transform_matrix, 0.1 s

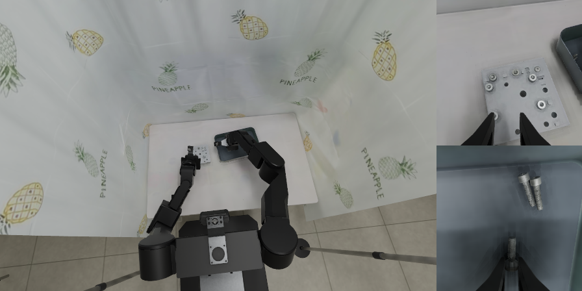R 576 -123 17, 21 8 -97, 97 7 22, 11. L 479 98 132, 73 -12 -67, -17 -99 -1, 22. Camera 30 -17 1292, 40 -2 -92, -10 -100 -2
right matrix: -0.082 0.974 0.212 0.576 0.995 0.066 0.078 -0.123 0.062 0.217 -0.974 0.017; gripper: 0.011
left matrix: 0.662 -0.166 0.731 0.479 -0.117 -0.986 -0.118 0.098 0.741 -0.008 -0.672 0.132; gripper: 0.022

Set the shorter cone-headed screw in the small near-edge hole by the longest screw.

right matrix: -0.066 0.975 0.213 0.579 0.996 0.051 0.074 -0.123 0.061 0.217 -0.974 0.019; gripper: 0.026
left matrix: 0.661 -0.167 0.731 0.480 -0.118 -0.986 -0.119 0.098 0.741 -0.008 -0.672 0.132
